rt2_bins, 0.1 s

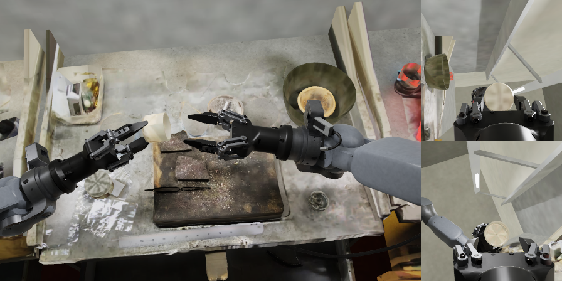R 519 45 242, 12 98 15, 93 -5 -36, 74. L 518 126 242, 40 -90 19, -10 17 98, 53. Camera 147 -10 864, 48 2 -87, -2 -100 -4

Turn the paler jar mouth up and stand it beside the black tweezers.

0 129 127 128 127 128 128 41 128 130 128 128 128 129 221
